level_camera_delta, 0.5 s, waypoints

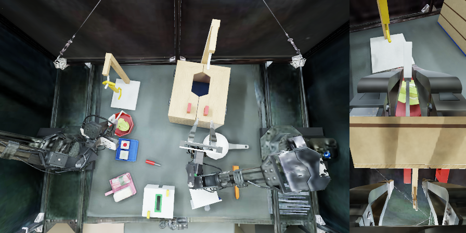R 99 671 96, 17 1 99, -99 1 17, 42. L -266 763 111, 37 51 77, 91 -3 -41, 10. Camera 881, -2 98 17, 100 2 0

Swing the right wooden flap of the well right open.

R512486536501501503499 L500500503503501502490
